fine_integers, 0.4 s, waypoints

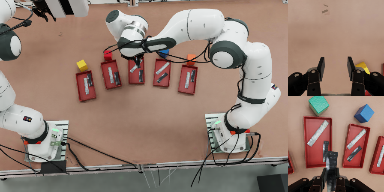R 360 -17 190, -2 -28 -96, -3 -96 28, 21. L 634 482 250, 0 0 -100, -2 -100 0, 45. Camera -308 -25 1214, 40 -2 -92, -5 -100 0
36029,-1745,19007,28619,-397,-200,2100,63401,48167,24964,31404,-238,-6,4456

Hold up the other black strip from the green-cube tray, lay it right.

36256,-2389,7302,28623,-382,-99,0,63410,48174,24967,31401,-244,-3,4498
